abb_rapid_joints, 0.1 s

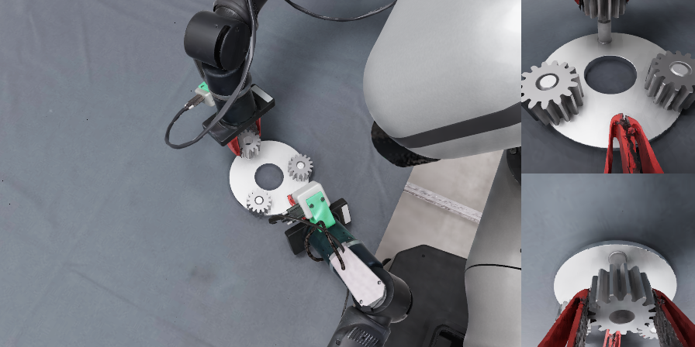R joints 21 155 -73 -10 -84 105, 347 -79 65, -21 8 -97, -36 -93 0, 42. L joints 34 159 -55 130 73 -63, 240 -36 17, 75 -46 -47, -53 -85 0, 0. Camera 179 217 814, 16 -32 -93, -90 -44 0
T_ROB_R: MoveAbsJ [20.5,155.4,-73.0,-9.8,-84.2,104.6], vmax, fine, tool0;
T_ROB_R: g_MoveTo 42.1;
T_ROB_L: MoveAbsJ [34.2,159.0,-54.6,130.3,72.7,-63.4], vmax, fine, tool0;
T_ROB_L: g_MoveTo 0.0;

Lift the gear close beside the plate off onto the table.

T_ROB_R: MoveAbsJ [23.5,150.7,-67.1,-7.3,-84.5,105.8], vmax, fine, tool0;
T_ROB_R: g_MoveTo 28.3;
T_ROB_L: MoveAbsJ [34.2,159.1,-54.7,128.9,74.1,-63.0], vmax, fine, tool0;
